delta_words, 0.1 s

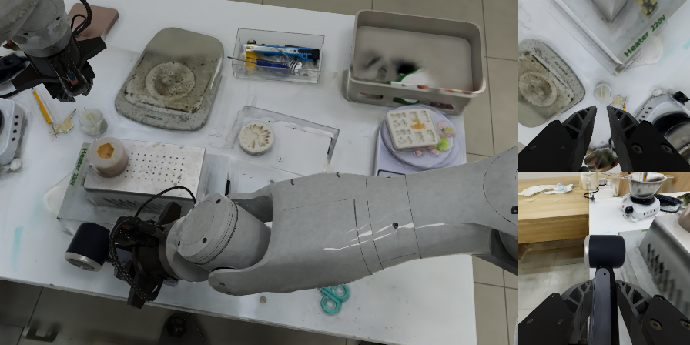R -195 673 209, -67 72 16, 28 4 96, 28. L -315 652 498, -7 99 11, -81 0 -59, 15. Camera 770, 0 89 47, 100 0 0

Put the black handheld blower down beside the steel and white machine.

R left 3 down 50 near 4 tipaway 1 cw 4 tipright 4 close 28 L right 0 open 1
